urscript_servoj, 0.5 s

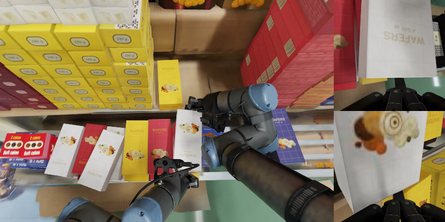R joints -68 -112 -121 -7 115 -141, 569 -99 89, 26 56 -79, 10 79 60, 1. L joints -117 -97 -145 3 78 -30, 319 -75 74, 35 -42 -84, -11 -91 41, 0. Camera 274 2 751, 39 -2 -92, -3 -100 1
servoj([-1.1908, -1.9545, -2.1106, -0.1262, 2.0031, -2.4696]) # right
rq_move(253) # right
servoj([-2.0505, -1.6978, -2.5233, 0.0514, 1.3608, -0.5181]) # left
rq_move(255) # left

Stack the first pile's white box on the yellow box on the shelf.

servoj([-1.1055, -1.9603, -1.8889, -0.3619, 2.0244, -2.5026]) # right
rq_move(255) # right
servoj([-1.9311, -1.4943, -2.4931, -0.1752, 1.3675, -0.5191]) # left
